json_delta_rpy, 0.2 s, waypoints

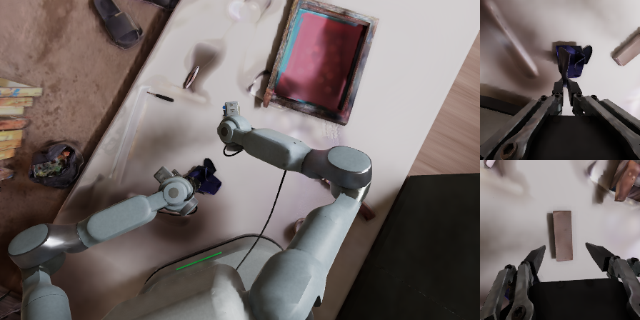R 430 -281 88, 16 -5 -99, -29 -96 0, 79. L 271 -62 171, 1 -2 -100, 42 -91 2, 9. Camera 236 -222 1321, 6 -3 -100, -37 -93 0

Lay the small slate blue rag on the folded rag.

{"right": {"position": {"x": 0.1, "y": 0.1, "z": 0.1}, "grip": 0.79}, "left": {"position": {"x": 11.1, "y": -25.8, "z": -21.5}, "rotation": {"roll": -0.7, "pitch": -0.1, "yaw": 0.0}, "grip": 0.00}}
